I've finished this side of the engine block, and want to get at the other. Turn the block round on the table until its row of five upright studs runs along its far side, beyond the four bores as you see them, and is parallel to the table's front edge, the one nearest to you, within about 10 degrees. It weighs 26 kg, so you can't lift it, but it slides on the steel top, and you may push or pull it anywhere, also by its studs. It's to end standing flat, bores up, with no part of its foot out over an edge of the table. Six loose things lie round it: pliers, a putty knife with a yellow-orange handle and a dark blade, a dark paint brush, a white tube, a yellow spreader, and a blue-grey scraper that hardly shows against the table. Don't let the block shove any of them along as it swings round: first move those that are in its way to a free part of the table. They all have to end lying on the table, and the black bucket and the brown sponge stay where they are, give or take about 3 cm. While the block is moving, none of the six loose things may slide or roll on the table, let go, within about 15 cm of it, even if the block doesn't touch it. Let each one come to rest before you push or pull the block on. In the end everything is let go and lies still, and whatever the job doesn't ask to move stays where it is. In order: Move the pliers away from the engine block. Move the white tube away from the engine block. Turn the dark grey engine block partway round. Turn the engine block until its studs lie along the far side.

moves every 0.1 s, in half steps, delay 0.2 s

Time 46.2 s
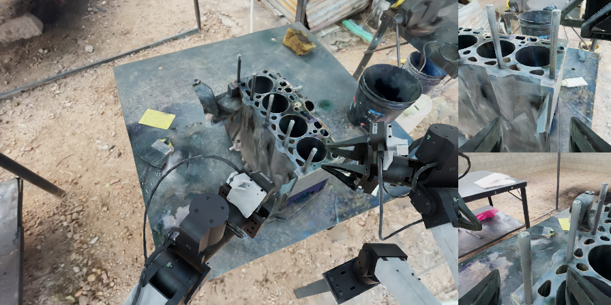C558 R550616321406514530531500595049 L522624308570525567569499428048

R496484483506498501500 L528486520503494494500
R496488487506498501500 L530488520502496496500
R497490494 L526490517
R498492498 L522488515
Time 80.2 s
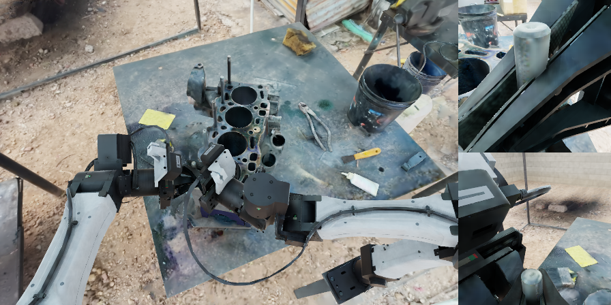C558 R477618317418507557557499582009 L485629314596524516517498402009

R506428547506526521493 L399462518508480497492
R508428547506526521493 L399462518510480497492
R508428547506526521493 L399462518510480497492
R510428550506528519493 L399464518510478497492
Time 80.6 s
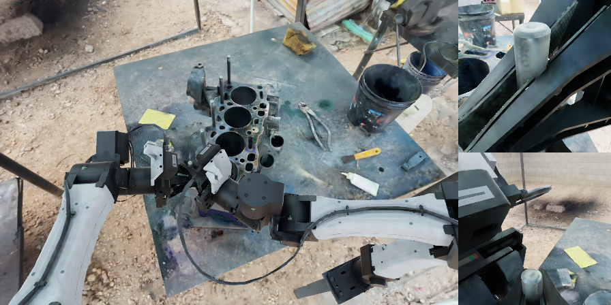C558 R475618317419506559559499581009 L483629315596524514515498401009

R510428552506528519493 L397464518510478497492
R510428552506528521493 L395466517508478497492
R512428552506528521493 L395468517510478497492
R513442540504526517493 L420472514508482497492
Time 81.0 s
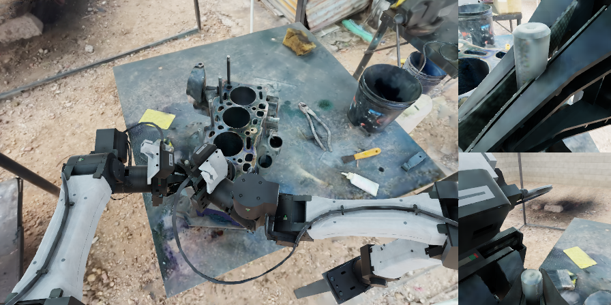C558 R473618318420506560560499580009 L481629315596524512513498401009

R514452532504522513493 L438476513506486497492
R513460526505520511493 L448480510504488497492
R514466520503520508493 L457482509504490497492
R516470520503518506493 L465484508504490497492
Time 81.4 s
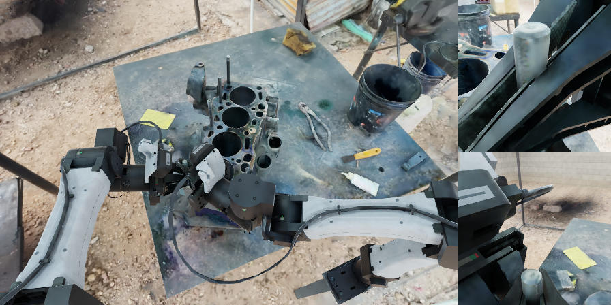C558 R473618318421506560560499580009 L481629315597524511512498401009

R516474518503518506493 L471486507502490496492
R516478516503518504493 L475488503500492496492
R515482512503516504493 L482490502500494496492
R515484510504516502493 L486490500499494496492
R515488506502516502493 L492492499499496496492
R515490506502516500493 L494494499499496496492
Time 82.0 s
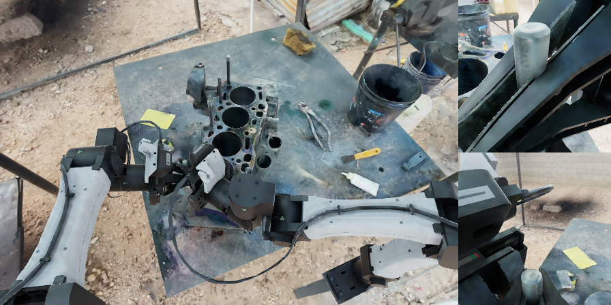C558 R473618318421506560560499580009 L481629315597524511512498401009

R515488506502516502493 L492492499
R515488506504516502493 L492492499
R515488506502516500493 L492492499
R515490506502516500493 L492492499
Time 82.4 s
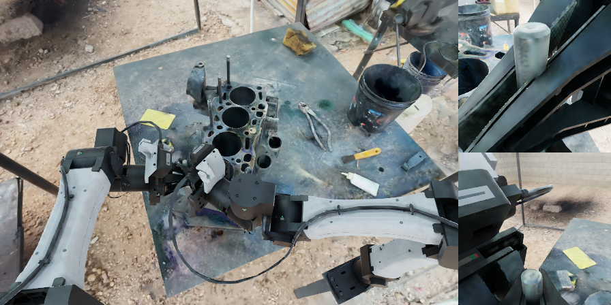C558 R473618318421506560560499580009 L481629315596524511512498401009

R515488506504516502493 L492492499
R515488506504516502493 L492494499
R515490506504516500493 L492492499
R515490506504516500493 L492492499
R515490506504516502493 L492492499
R515488506504514502493 L492492499
R515490506502514500493 L492492499
R515490506502516500493 L492492499
R515488506504516502493 L492494499
R509488507504506502493 L486490502499482494492
R503488508504498500493 L479488507501466494492
R503490508504492500493 L479488507497458494492
R503490508504488500493 L479486507491454495491
R501486512504488502493 L463478508490460499491
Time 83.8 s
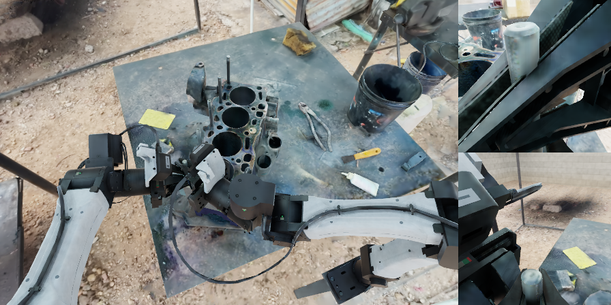C558 R473618318421507560561499580009 L480629316595520523523503403011

R500480520505492505493 L448468510494466503491
R501474526505498507493 L444464509503472504492
R502470534505502509493 L438460511507472507492
R499468538505504509493 L432456510509472507492
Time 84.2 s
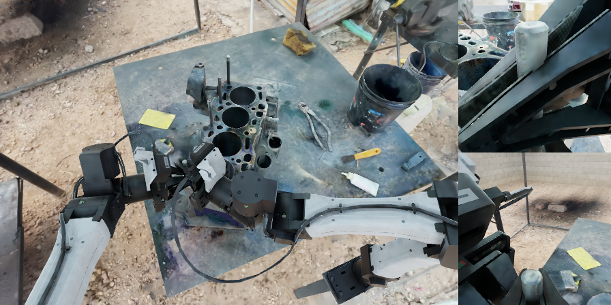C558 R473618318418507557557499582009 L480629316594518530531498405009

R499466540505506509493 L424452511509472507492
R497466544505508509493 L420452512511472507492
R494464548507510511493 L414450512511472507492
R492462551507512511493 L410448513511474505492
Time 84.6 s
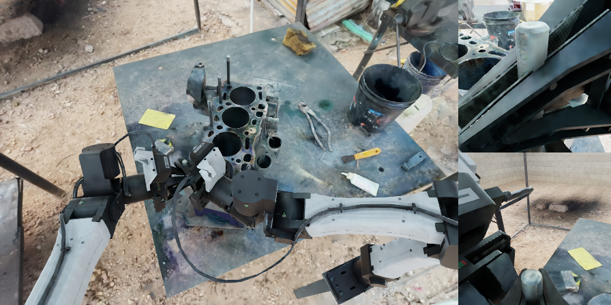C558 R473618318418507556557499583009 L480629316593519531531498405009

R489462555507514511493 L404448512513474506492
R489462557507516511493 L402448514513474506492
R491460559507518511493 L400446512514476504492
R492460562507520511493 L400446512514476504492
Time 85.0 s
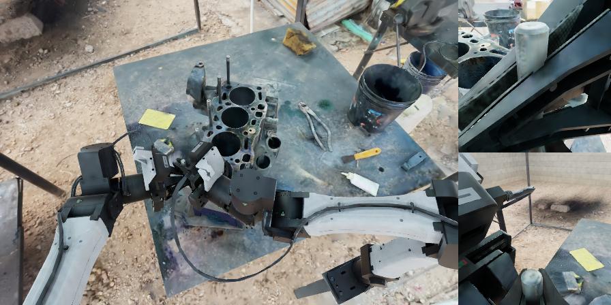C558 R471618318417507555555499583009 L479629316593520531532498405009

R496460564507522511493 L400444512514478504492
R496460566507524511493 L400444512514478504492
R498460566507524511493 L402446512516480502492
R502460569506526513493 L402446512516480502492
